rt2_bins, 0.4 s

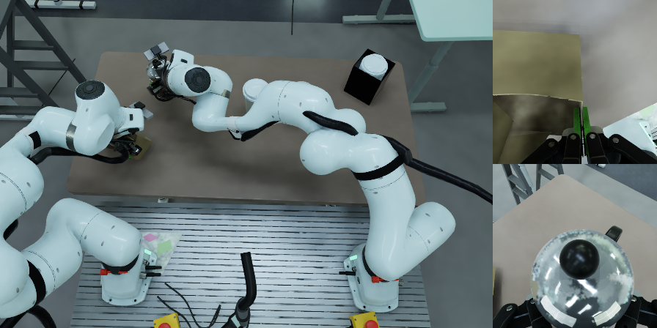R 563 326 120, 53 51 -68, 69 -72 0, 73. L 292 400 84, 0 1 -100, -51 -86 0, 4. Camera -249 10 1164, 43 1 -90, 3 -100 0

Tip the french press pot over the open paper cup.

0 128 128 128 128 128 128 97 128 128 128 128 128 128 242
